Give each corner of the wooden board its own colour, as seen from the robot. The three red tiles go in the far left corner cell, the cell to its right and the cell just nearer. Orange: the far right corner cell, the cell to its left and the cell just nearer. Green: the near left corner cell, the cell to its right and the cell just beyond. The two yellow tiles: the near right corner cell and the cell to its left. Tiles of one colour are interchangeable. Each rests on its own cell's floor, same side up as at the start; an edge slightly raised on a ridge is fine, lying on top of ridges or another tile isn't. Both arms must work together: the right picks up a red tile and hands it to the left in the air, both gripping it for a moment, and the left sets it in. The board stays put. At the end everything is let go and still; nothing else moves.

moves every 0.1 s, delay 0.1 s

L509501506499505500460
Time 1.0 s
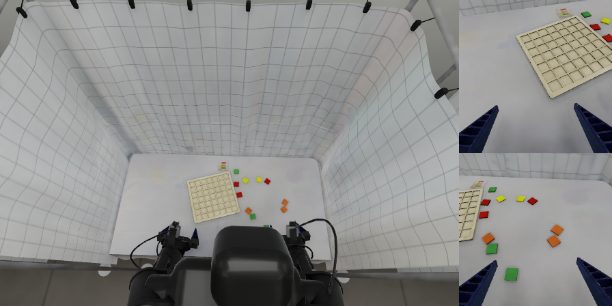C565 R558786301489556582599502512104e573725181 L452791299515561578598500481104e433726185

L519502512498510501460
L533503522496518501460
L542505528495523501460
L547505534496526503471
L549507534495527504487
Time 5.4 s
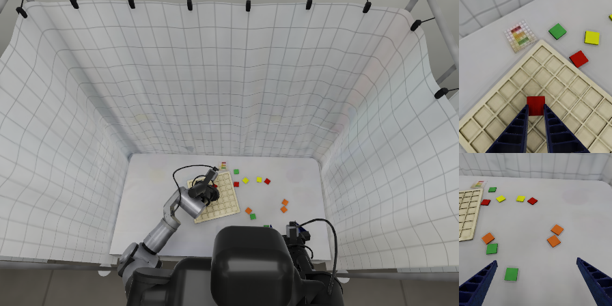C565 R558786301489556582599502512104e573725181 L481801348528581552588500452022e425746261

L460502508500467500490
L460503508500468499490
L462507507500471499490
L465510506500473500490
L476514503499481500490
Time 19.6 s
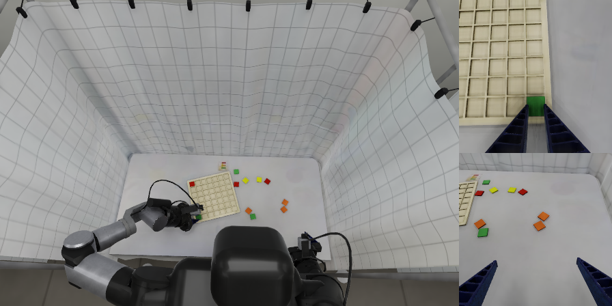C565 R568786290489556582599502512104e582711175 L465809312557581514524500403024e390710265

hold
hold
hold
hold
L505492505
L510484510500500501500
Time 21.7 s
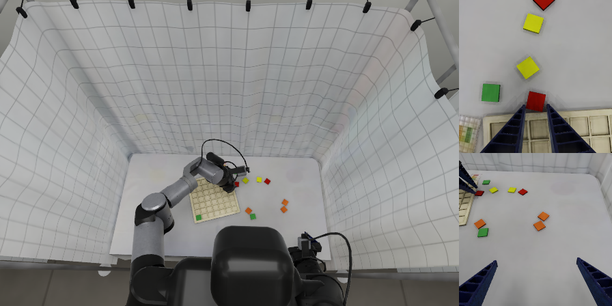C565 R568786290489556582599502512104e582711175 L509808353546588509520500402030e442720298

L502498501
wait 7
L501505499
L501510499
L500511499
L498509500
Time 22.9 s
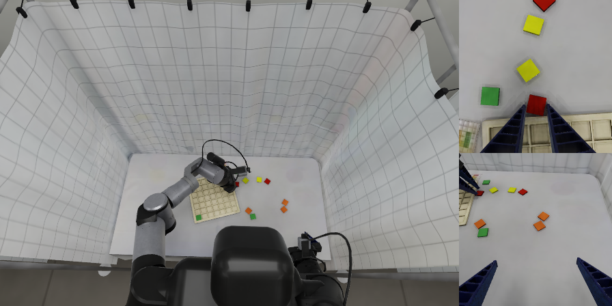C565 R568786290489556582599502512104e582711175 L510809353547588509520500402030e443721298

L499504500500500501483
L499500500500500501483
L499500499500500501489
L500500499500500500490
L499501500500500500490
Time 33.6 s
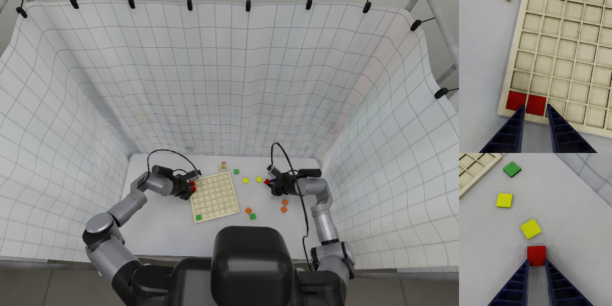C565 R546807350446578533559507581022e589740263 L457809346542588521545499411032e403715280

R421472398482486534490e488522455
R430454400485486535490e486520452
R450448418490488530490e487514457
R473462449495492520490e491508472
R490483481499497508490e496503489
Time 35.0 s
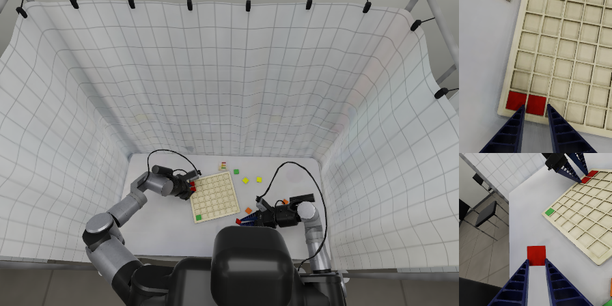C565 R512787302407538497519552583022e583749241 L457809346542588521545499411032e403715280

hold
hold
R499498501 L505490497499502499500
R499499501 L509481493497503498500
L522471487494508496500
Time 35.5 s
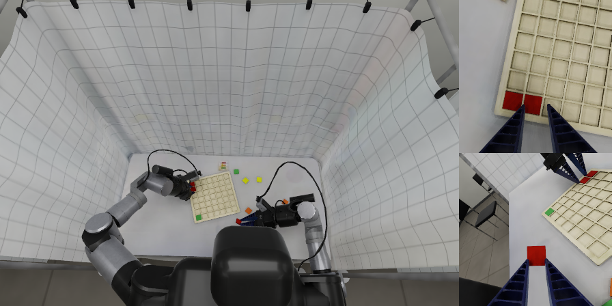C565 R512787302407538498519552583022e583749241 L458807345543588518543497410032e403715281

L532467480492512494500
L541466475490515492500
L544469471488516492500
L546471470488516493500
L545473470488516493500
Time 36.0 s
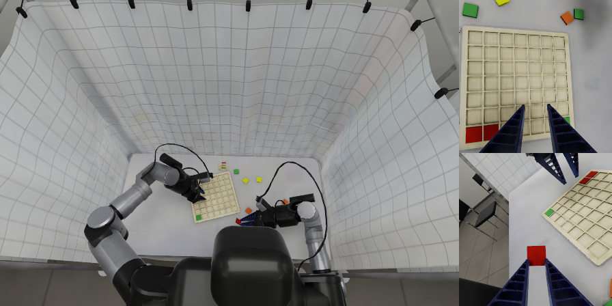C565 R512787302407538498519552583022e582749241 L476792331554584490520476405032e407712286

L546475469487517493500
L545476469486517494500
L542481471488515495500
L537485473490513496500
L527492479492510498500
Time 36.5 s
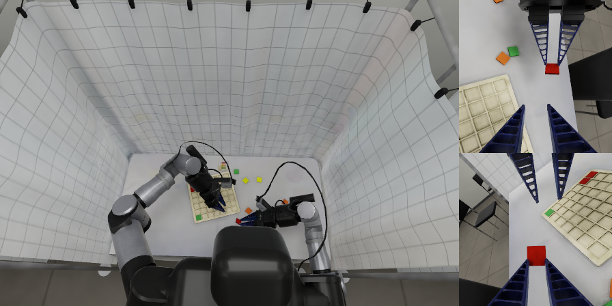C565 R512787302407538498519552583022e582749241 L499780314554571455489453412032e423714296

L520497486495506499500
L509500494498502499500
L502500498e503505499
hold
hold
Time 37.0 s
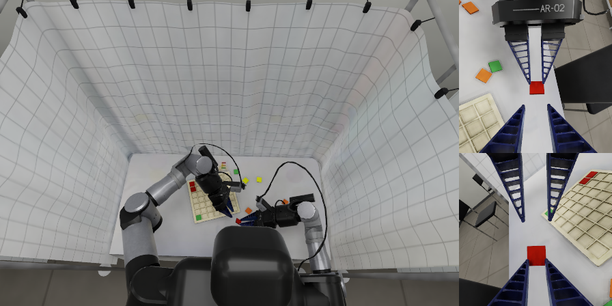C565 R512787302407538498519552583022e582749241 L505779309552567447481449416032e431716298

hold
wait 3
L504506495
L508513489
L510515487
L509513489
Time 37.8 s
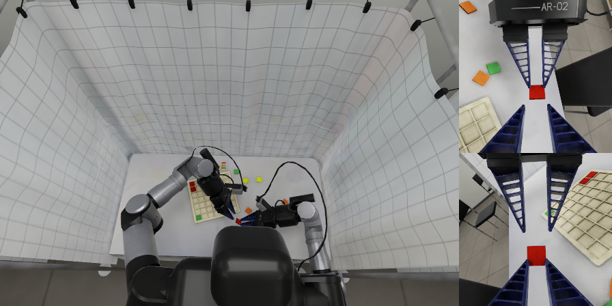C565 R512787302407538498519552583022e582749241 L507782306552567447481449416032e431718297

L507509493
L505506494
L502503497
L501501498
L500500499500500500481e501505497
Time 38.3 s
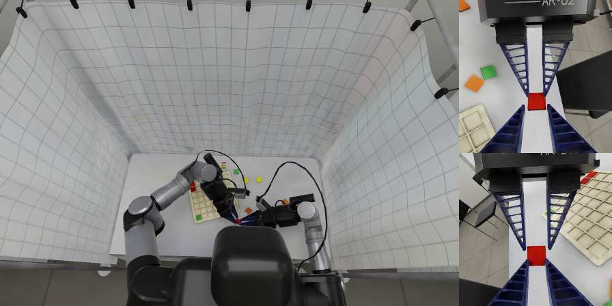C565 R512787302407538498519552583022e582749241 L510786304552567447481448416032e432721296

L500500500500500500481e502506497
L501499500499500499490
L501499500500500500492
L501499500500500500492
L501499500500500499492
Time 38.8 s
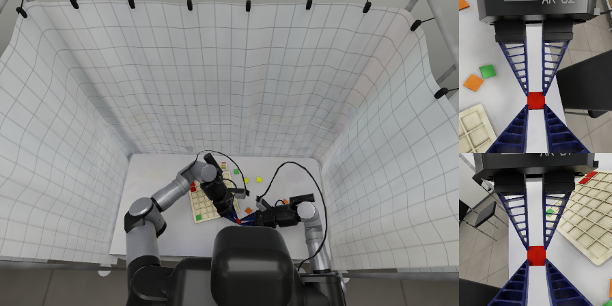C565 R512787302407538498519552583022e582749241 L510786304552567447481448417022e433722295

hold
hold
hold
R500500500500500500514
R500500500500500500508
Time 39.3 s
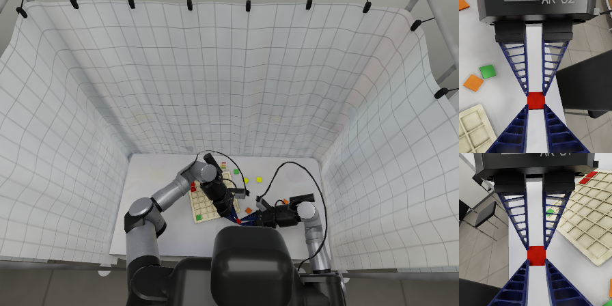C565 R512787302407538498519552583023e583749241 L510786304552566447481448417022e433722295

hold
Re505498501
Re505498501
hold
hold
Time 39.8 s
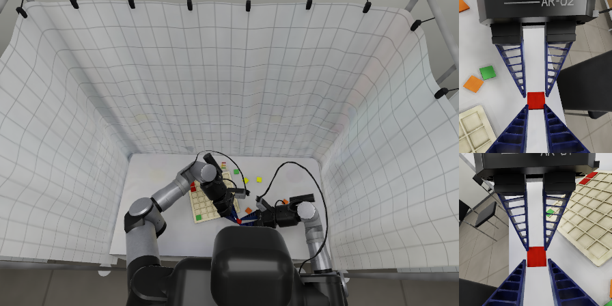C565 R512787302407538498519552583030e584749242 L510786304553566447481448417022e432722294

hold
R509499509500502497500 L493497507502495500490
R517498517500504494500 L486493515503490499490
R519503537501508486500 L479494521506483497490
R515509552502511480500 L478497524508477495490
R509512561504511476500 L474501524509473496490
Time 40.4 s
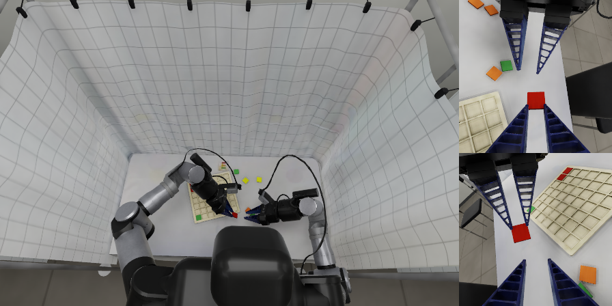C565 R518789313414551506534549580030e586747247 L504784311564567463496455411022e420721289

R506516563505510474500 L475501523510471496490
R502519564506509474500 L476502521510471496490
R499522563507508474500 L477504520510471497490
R497524555507506476500 L480504517509474499490
R497525547507504479500 L484503514507478499490
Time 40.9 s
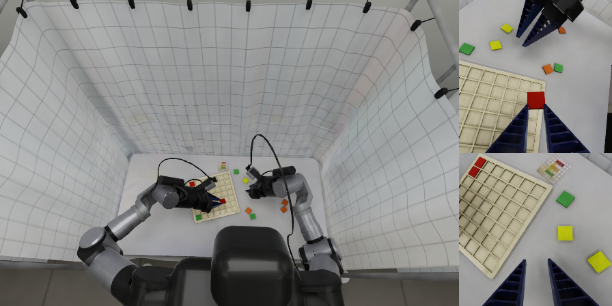C565 R522799346450583526566517574030e579742268 L491785325574566514542471414022e399721269

R498525529504503486500 L486503513507480499490
R499522516502501492500 L485504512507480500490
R501513506501501496500e499494508 L487504511506482500490
R500504501e506494506 L489503511505482499490
L487504512505481500490
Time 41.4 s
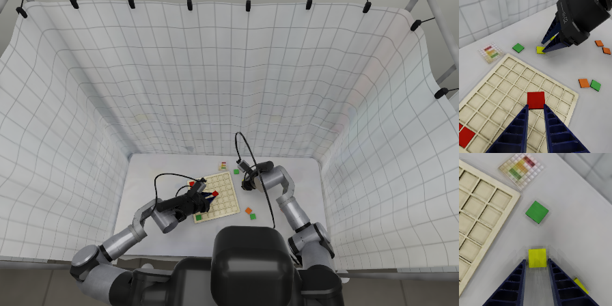C565 R522808357467589532570500571030e571738278 L483787334562561549571482432022e396726255

L486505512505481500490
L485506513506479500490
L483507515506477501490
L483509514505475501490
L482509515506475502490
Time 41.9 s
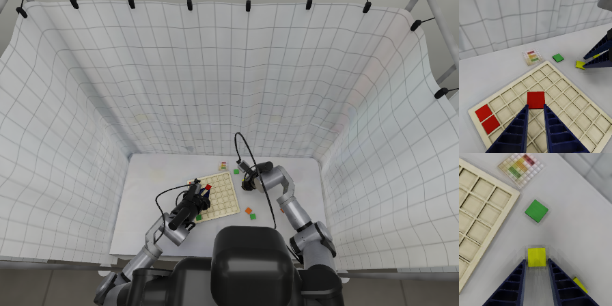C565 R522808357467589533570500571030e572737278 L475789342537555575592491462022e413743236

Re505495504 L482512514505476502490
Re505495505 L482513513505476502490
L490509507502486501490
L499507499499496499490e504501501
L499502500e492500503
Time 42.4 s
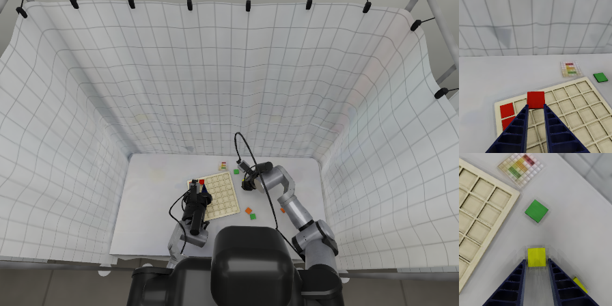C565 R522808357467589533570500571030e574736279 L468793348507548587600496494022e441753226

L502502500
hold
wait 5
L499502500e500500501
L498507500499497500490e501501503
L496513502498494500490e502501507
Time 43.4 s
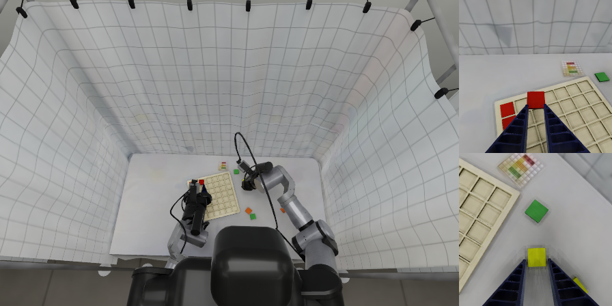C565 R522808357467589533570500571030e574736279 L468794348506549587600496496022e439753227

L496517503498493501490e503502511
L495518503498492502490e504502512
L495518504499491502490e505502513
L495514506502490502490e505502514
L495510506503491502490e505502514
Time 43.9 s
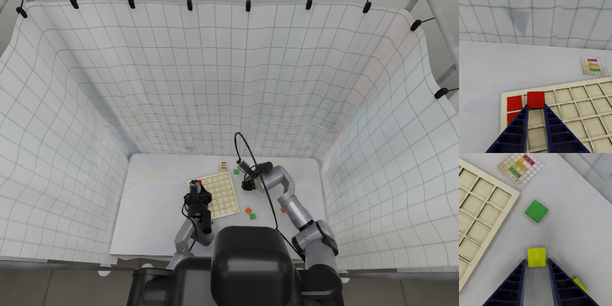C565 R522808357467589533570500571030e574736279 L464802350491550586599498512022e441754233

L497506506504493502490e505501512
L498502506505494502490e504501511
L500501505504496502490e503501509
L501501503e503500505
Le502500501
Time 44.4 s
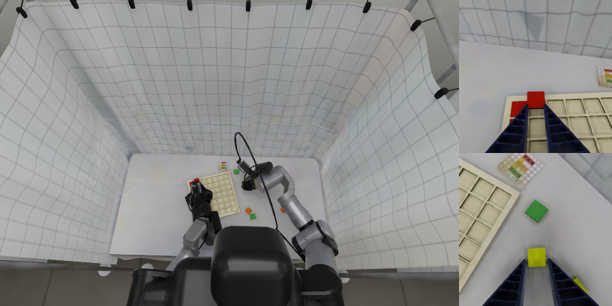C565 R522808357467589533570500571030e574736279 L462804353479543588597500523022e443754238

hold
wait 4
R500504500 L500505500
R500509500 L500510499
R499510499 L501511499
R499509499 L501510499e488498513
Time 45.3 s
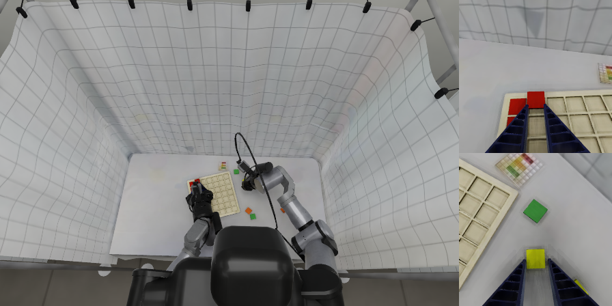C565 R522810357467588533570500571030e573737279 L462806353479542588597500523022e443754239

R500505499499499500483 L501505500e484498516
R501501499499499500483
R501501498499500500490 L502499500
R501501498500500500491
R501501499500500500491
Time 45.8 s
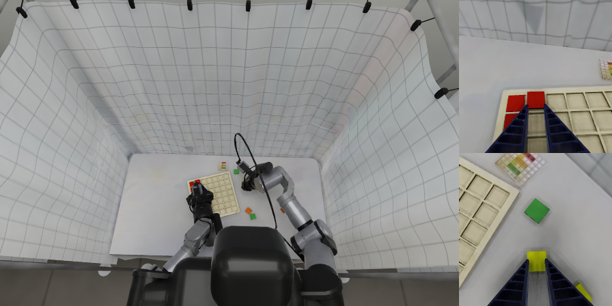C565 R521811357466588532570500572022e572737279 L462808353479543588597500523022e440754243

R502502499500500500491
R502501500
R502501499
hold
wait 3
L500500500500500500514
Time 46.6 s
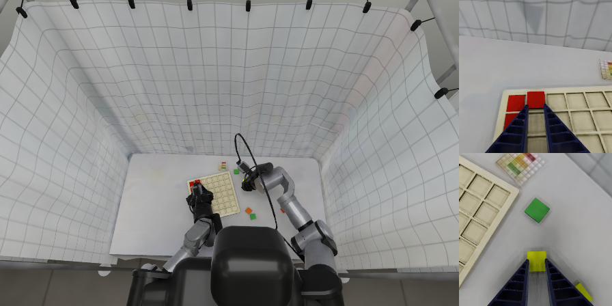C565 R522811357466588533570500572022e573737279 L462808353479543588597500523022e439754243

L500500500500500500508
hold
Le494499505
Le494499505
L501498502
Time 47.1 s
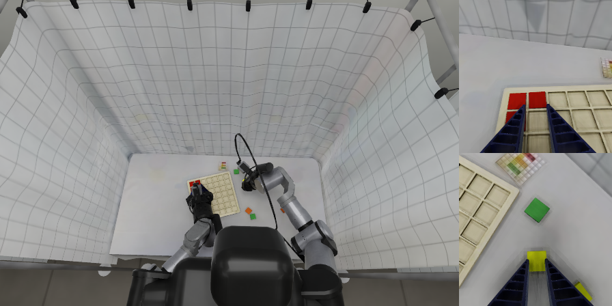C565 R522811357466588533570500572022e573737279 L462808352479543588597500523030e438754243

hold
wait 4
L497493498499501500500
L493486497
L479481491496503499500
L469481485492506498500e451485488
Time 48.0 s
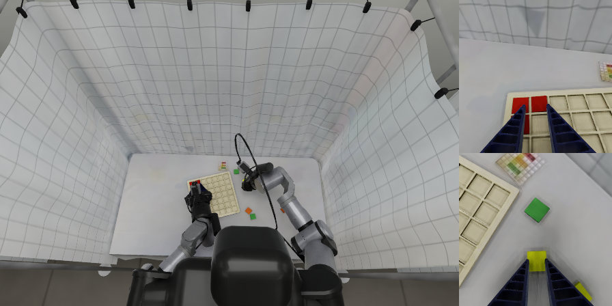C565 R522811357466588533570500572022e573737279 L460805352481545587598501521030e433752242

L458481481491507498500e440476488
L458482480491508498500
L454485479491508499500
L453487479490508499500
L455491479490508500500
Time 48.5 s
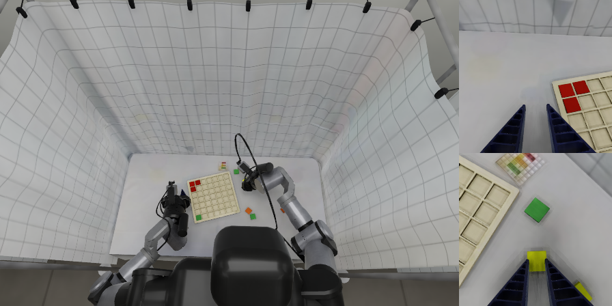C565 R522811357466588533570500572022e573737279 L439798341495561579600500507030e405737237

L459492482491508500500
L470495486493505500500
L478496491496503501500
L491499495
L495500499
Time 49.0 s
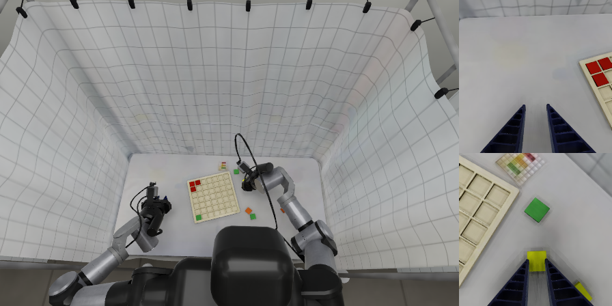C565 R522811357466588533570500572022e573737279 L423795334502571571600500497030e388717237

hold
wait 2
R500494500
R500487500
R492480493501504500490
R484475487501508501490
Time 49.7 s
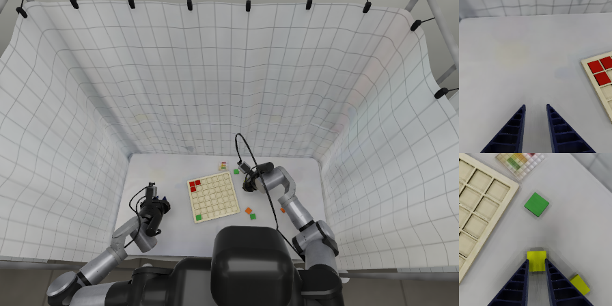C565 R523809355468589532571500570022e574737278 L422795334502571571600500497030e387716237

R474479470502513501490
R468482460502517501490
R461490449502519502490e486520473
R462493449502521502490e481517474
R463502449501517502490
